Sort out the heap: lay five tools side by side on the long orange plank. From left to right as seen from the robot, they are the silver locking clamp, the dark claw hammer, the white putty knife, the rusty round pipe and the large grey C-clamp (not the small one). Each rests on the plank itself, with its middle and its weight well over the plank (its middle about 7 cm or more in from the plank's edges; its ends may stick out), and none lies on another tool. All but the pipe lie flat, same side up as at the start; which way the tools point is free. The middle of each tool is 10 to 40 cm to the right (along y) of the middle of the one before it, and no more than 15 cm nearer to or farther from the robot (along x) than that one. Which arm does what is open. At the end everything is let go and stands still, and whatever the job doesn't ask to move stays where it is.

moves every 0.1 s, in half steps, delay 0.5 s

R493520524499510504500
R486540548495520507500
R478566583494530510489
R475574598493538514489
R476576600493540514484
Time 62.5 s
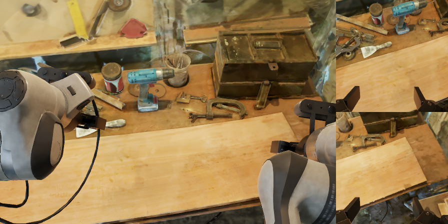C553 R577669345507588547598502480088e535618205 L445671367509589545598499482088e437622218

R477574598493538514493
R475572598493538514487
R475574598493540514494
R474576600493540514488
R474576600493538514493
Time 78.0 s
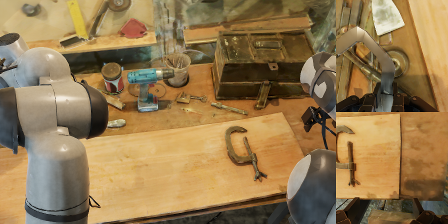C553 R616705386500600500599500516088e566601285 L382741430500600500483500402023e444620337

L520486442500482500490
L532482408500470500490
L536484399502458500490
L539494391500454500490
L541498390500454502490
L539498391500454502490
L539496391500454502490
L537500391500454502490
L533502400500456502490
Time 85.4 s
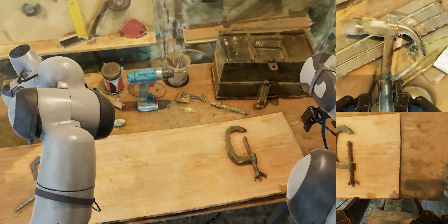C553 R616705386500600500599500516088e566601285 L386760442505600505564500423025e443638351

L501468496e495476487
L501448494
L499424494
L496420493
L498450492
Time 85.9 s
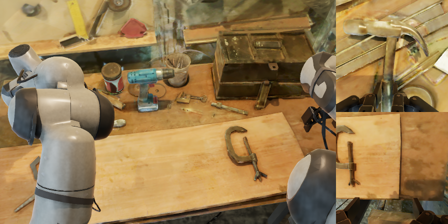C553 R616705386500600500599500516088e566601285 L386760442506600505564500424023e443637350

L503480495
hold
L498496502
L499490504
L500492500
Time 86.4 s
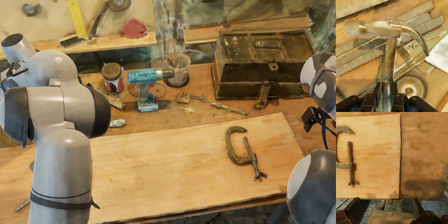C553 R616705386500600500599500516088e566601285 L385746441506600505564500423023e442631347

hold
hold
hold
L523494476500492500490
L545488453500484500490
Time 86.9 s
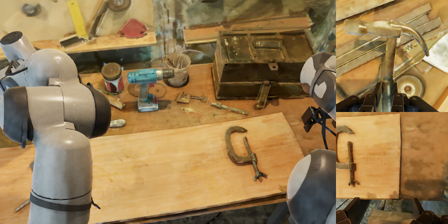C553 R616705386500600500599500516088e566601285 L385746441506600505564500423023e444629345

L571484426498472502490
L577486417497462503490
L582492411497460503490
L580494412498460502490
L580496410498460502490
L580498410497460503490e504446417
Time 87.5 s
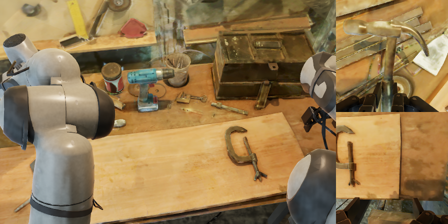C553 R616705386500600500599500516088e566601285 L394744432506600505573499432023e448623339

L580496412497460503490e491448416
L579496414499460504490
L578496412498458502490
L578498419498462502490
L545494453498478502490
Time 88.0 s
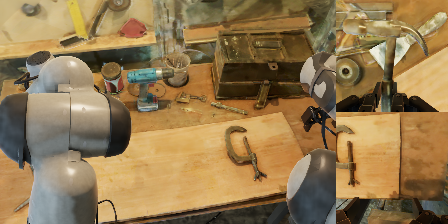C553 R616705386500600500599500516088e566601285 L416743409503600503594498465023e455608321

L541506456500476502490
L551520443498464502490
L557548446500474502490
L526560478502486502490
L495552507503494503490
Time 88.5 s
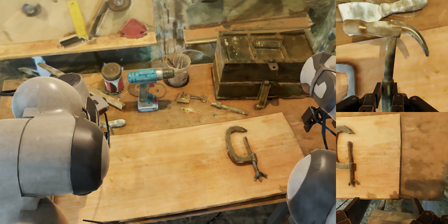C553 R616705386500600500599500516088e566601285 L436743388501600501600499500023e450599303

L512540508
L502518510
L490510509
L499508504500502502528
L503506505500502502528
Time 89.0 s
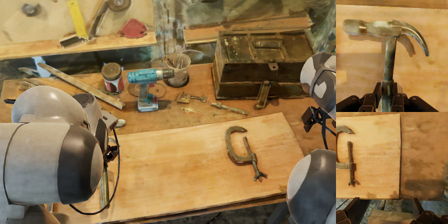C553 R616705386500600500599500516088e566601285 L444754378499600500599501517023e451599303

L500500508500500502528e497500503
L497500503500500500518
L498500500500500500508
hold
hold
